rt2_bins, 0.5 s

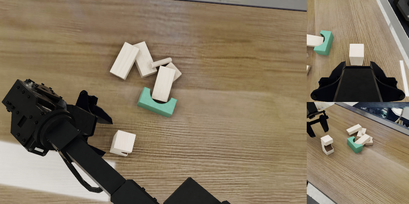R 255 148 65, -17 -65 -74, -97 25 1, 44. Camera 150 199 725, 23 -20 -95, -4 -98 19

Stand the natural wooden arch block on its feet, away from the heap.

0 128 127 127 128 128 128 54
